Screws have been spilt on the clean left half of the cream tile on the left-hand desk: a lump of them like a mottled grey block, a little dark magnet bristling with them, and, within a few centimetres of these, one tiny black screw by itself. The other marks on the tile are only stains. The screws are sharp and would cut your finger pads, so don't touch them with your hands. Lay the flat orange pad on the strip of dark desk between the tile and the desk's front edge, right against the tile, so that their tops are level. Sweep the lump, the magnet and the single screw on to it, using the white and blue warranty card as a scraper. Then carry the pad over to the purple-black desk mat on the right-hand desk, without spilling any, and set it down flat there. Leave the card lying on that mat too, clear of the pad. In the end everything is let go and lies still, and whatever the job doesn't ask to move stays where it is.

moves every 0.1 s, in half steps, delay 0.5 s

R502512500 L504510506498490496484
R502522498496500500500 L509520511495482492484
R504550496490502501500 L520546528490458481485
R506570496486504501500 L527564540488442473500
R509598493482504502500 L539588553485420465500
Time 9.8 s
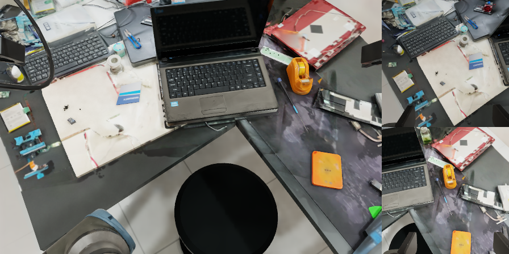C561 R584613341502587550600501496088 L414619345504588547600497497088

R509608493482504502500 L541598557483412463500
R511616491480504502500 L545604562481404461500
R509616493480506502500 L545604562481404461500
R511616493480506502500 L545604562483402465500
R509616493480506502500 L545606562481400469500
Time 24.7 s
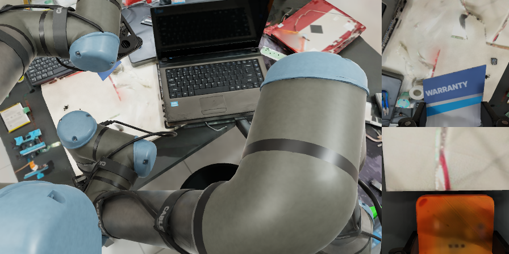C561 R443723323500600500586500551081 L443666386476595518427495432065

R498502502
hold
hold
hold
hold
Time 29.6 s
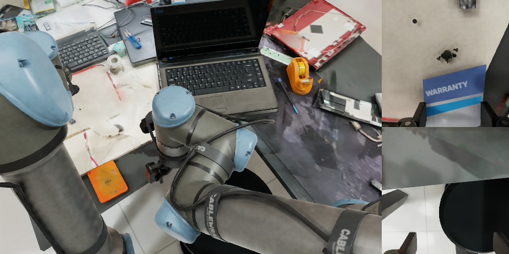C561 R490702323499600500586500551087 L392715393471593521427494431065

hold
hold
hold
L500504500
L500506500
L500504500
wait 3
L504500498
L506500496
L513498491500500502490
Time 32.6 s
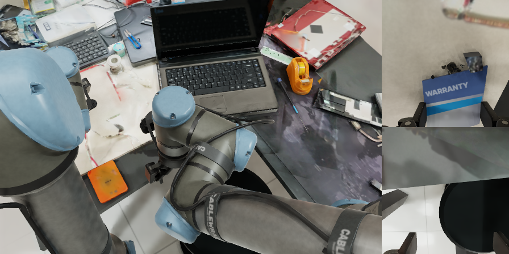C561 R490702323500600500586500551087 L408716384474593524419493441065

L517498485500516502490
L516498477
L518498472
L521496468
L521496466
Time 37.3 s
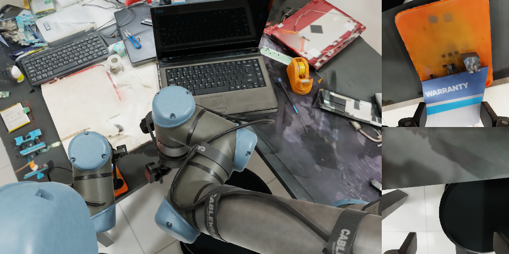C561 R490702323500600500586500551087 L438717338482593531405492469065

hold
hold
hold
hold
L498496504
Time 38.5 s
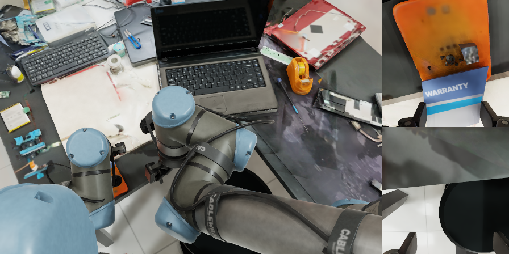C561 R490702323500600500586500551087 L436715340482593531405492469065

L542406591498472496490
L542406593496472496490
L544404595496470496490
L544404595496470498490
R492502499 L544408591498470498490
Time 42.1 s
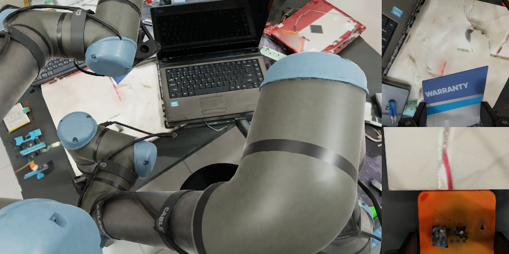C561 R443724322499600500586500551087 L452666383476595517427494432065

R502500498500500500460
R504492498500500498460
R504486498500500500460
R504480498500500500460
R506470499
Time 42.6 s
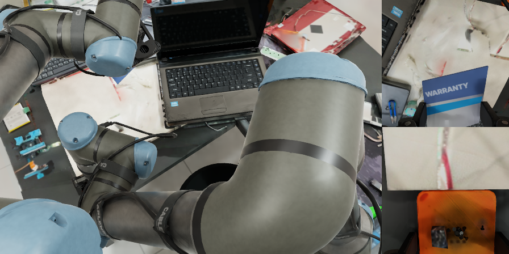C561 R443724322499600500586500551081 L452666383476595517427494432065

R512468499
R522458502
R537458505
R557460509
R571466512
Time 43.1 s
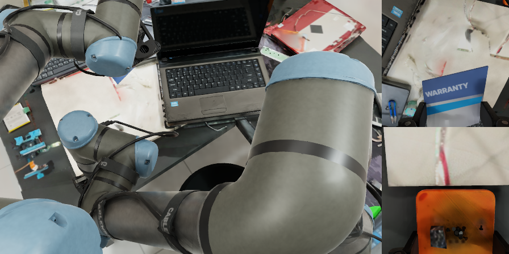C561 R444721322500600500586500551081 L452666383476595517427494432065

R592474514
R602480515
R616490516
R622494516
R628498515 L510504497
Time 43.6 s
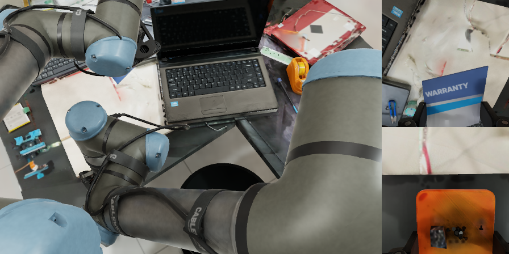C561 R454713323500600500586500551081 L452666383476595517427494432065

R628496517 L518506494
R628496517 L537512487500502498490
R628496517 L551518482498504496490
R628496517 L574526476498506494490
R628496517 L586528471498506496490
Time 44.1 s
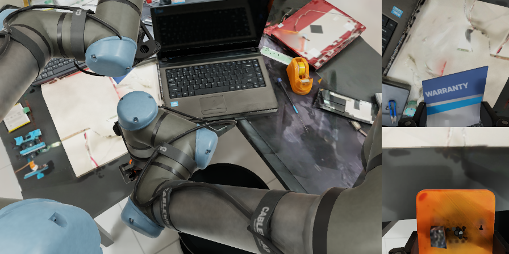C561 R480710326500600500586500551081 L452666383476595518427494432065

R630498517 L597532466498506496490
R630498517 L599532465498506496490
R630498517 L599534465496506494490
R628498517 L599534465496506494490
R630498515 L599534465496506494490
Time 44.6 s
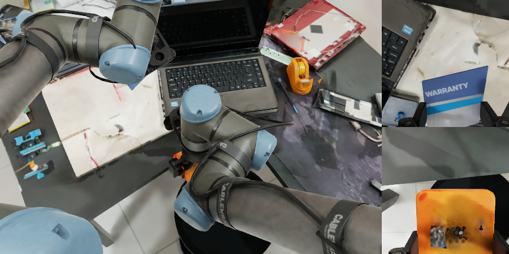C561 R509710330500600500586500551081 L465670379479596517425495434065

R630498515 L602532467498508496490
R630498515 L602530467498508496490
R630498517 L602530467498508496490
R630498517 L600532467498506494490
R630498517 L600532467498506494490
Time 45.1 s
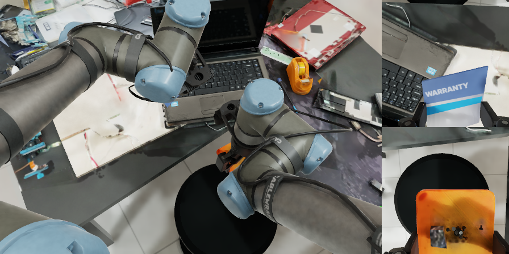C561 R538710334500600500586500551081 L488677371483597515421496438065

R628498517 L600532467498506494490
R628498517 L602530467498506494490
R626498517 L600530467498506496490
R624500516 L598530468498506496490
R612504515 L582526473498506496490
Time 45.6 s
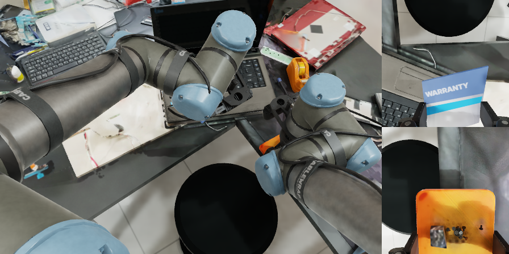C561 R568709338500600500586500551081 L511685363487598514418498443065

R604508515 L568522476498504496490
R590514515 L545514484
R581518511 L533510489498502498490
R561522509 L514506495
R549524508 L508502499
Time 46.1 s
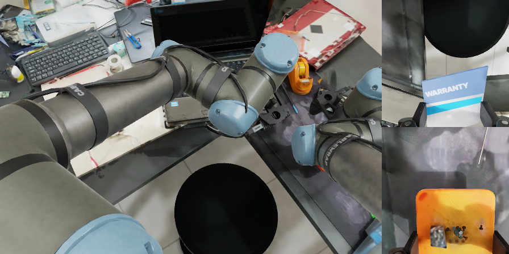C561 R596710341499600500586501551081 L533692356491599513415499448065

R533522505
R526520504
R514516503
R508512503
R502508502
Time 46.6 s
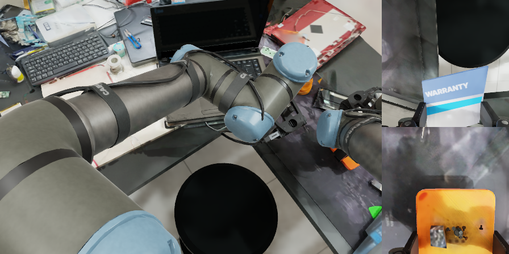C561 R612714343499600500586501551081 L540694354493599512414500449065

R502506500
hold
hold
hold
hold
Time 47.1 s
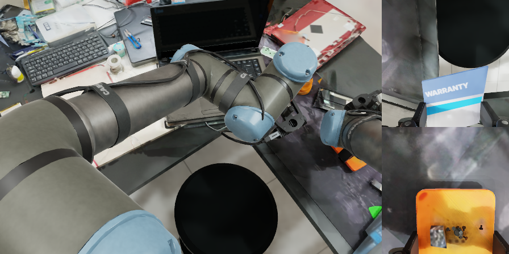C561 R615718344499600500586500551081 L540694354493599512414500449065

R502502500
R500504500
R500506500
hold
R500504500
R500504500
R500504500
R500504500
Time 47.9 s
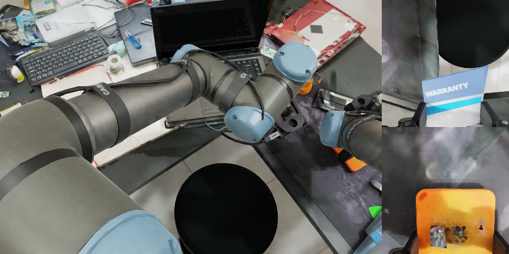C561 R616719344500600500586500551081 L540694354493599512414500449065

R500504500
R500506500
R500506500
R500506500
R500504500
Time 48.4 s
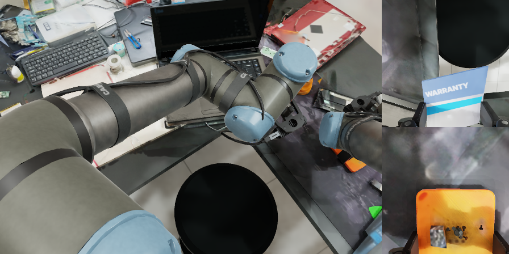C561 R616719344500600500586500551081 L540694354493599512414500449065

R500504500
R500504500
R500506500
R500500500
R500500500
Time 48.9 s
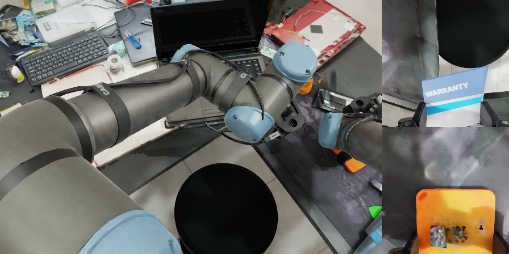C561 R616721344500600500586500551081 L540694354493599512414500449065

hold
hold
R500498500
hold
hold
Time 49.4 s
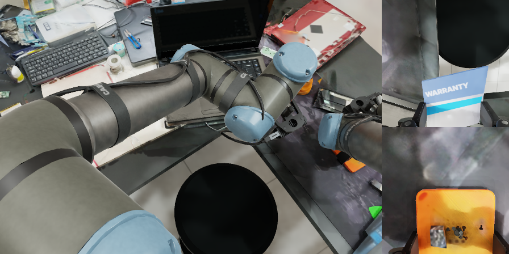C561 R616721344500600500586500551081 L540694354493599512414500449065

hold
hold
R498500502502500500514
R498500500502500500507
R498498500500500500507
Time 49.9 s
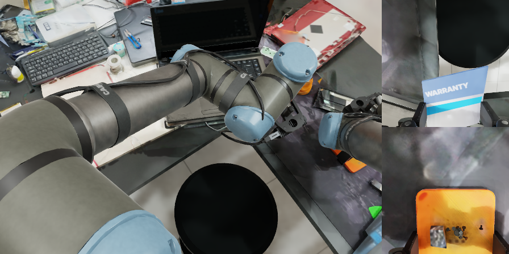C561 R616721344500600500586500551081 L540694354493599512414500449065

R500494500500500500506
R500480502
R500468502
R508446497
R517430493
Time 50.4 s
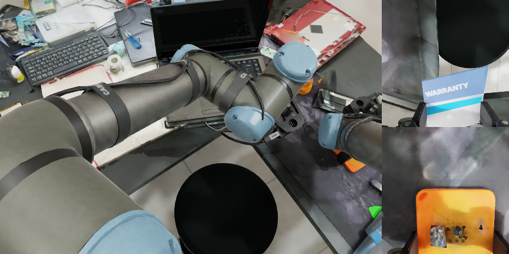C561 R616721344500600500586500551088 L540694354493599512414500449065

R541412483 L508504497
R558404477 L518508494
R582396469 L545516488
R593392464 L567524482
R601390459 L590532476
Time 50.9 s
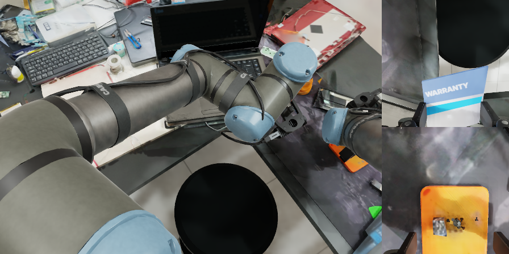C561 R617712344500600500586500551087 L540694354493599512414500449065

R601390457 L600538473
R591400462 L608540473
R584412467 L606542473
R558438477 L596542474
R541458483 L588546476
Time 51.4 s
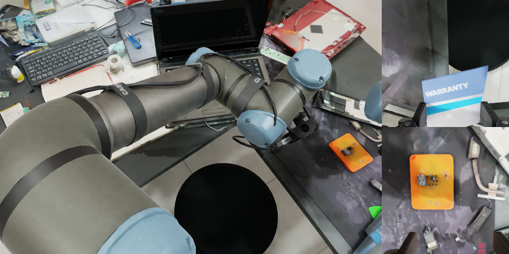C561 R634689336500600500586500551087 L550698351493599512414500449065

R517484493 L569548482
R508492497 L553550485
L531544491
L524540494
L512528497
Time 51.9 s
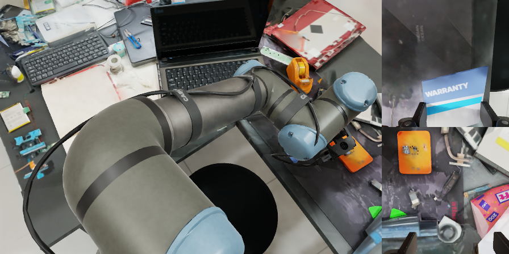C561 R651671330500600501586500551087 L574707345493599512414500449065

L506522498
L500512500
L498510498
L498504498
L498504500
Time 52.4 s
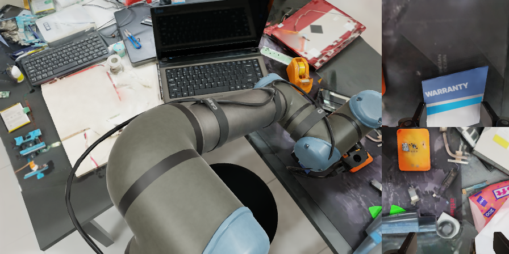C561 R651670329500600501586500551087 L582717343493599511414500449065

L500502500
hold
hold
hold
L500500500500500500516
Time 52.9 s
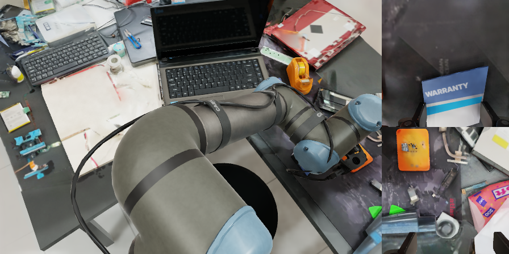C561 R652670329500600501586500551087 L582718343493599512414500449065

L500502500500500500516
L500500500500500500516
L500498500500500500511
L500490500
L500480500
L500460500
L498446502
L488426503
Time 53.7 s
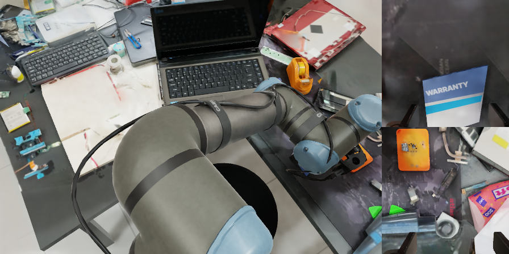C561 R652670329500600501586500551087 L582719343493599512414500449080

L478416506
L463402511
L453402512
L453406512
L457416512
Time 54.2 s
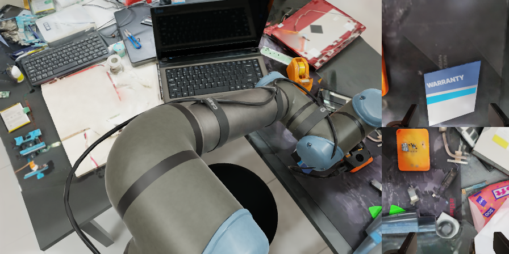C561 R652670329500600501586500551087 L581711343492599511414499449080

L469440509
L476458506
L490482501
L494490501
L498498500
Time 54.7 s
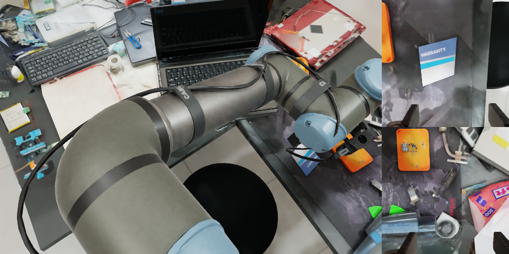C561 R652670329500600501586500551087 L572690345493599512414500449080

hold
hold
hold
hold
hold
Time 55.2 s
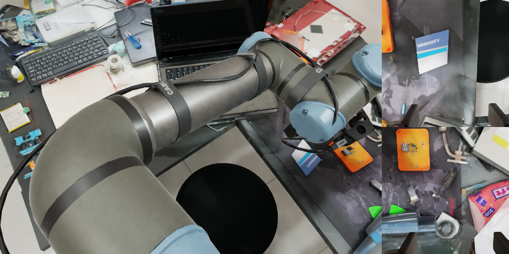C561 R652670329500600501586500551087 L569685346493599512414500449081

hold
hold
hold
hold
hold
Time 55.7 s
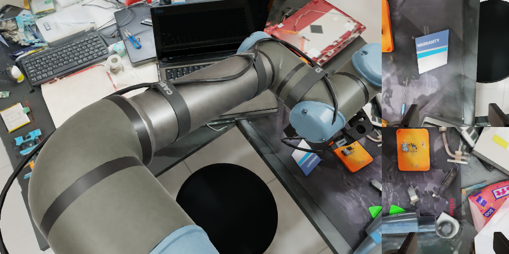C561 R652670329500600501586500551087 L569685346493599512414500449081

hold
hold
hold
hold
hold
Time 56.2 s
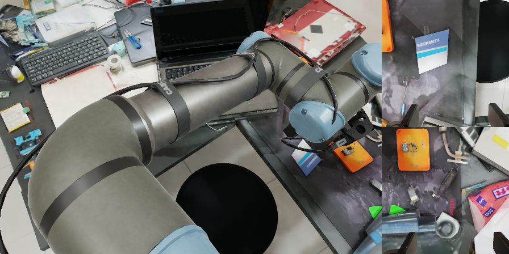C561 R652670329500600501586500551087 L569685346493599512414500449081

done
